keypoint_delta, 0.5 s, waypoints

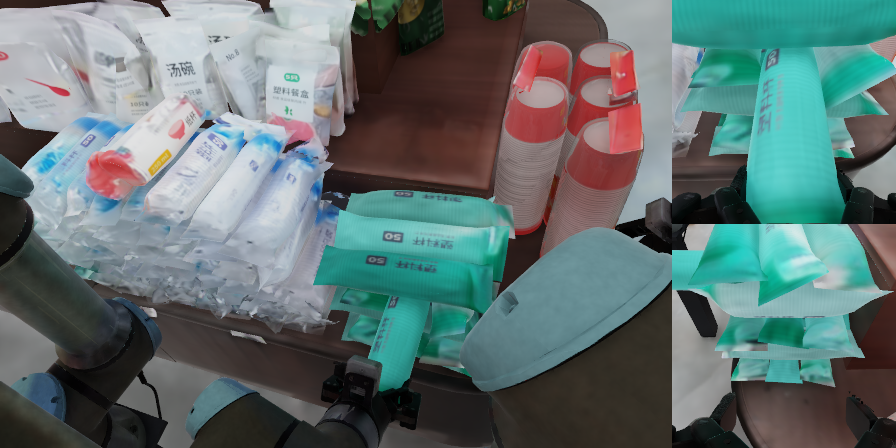R 290 688 404, -64 74 23, 35 1 94, 88. L -46 739 280, 24 72 65, 94 0 -35, 67. Camera 965, -13 77 63, 99 17 0

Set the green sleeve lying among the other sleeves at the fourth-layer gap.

R500501499501500501500499501 L509504526465492522539492494
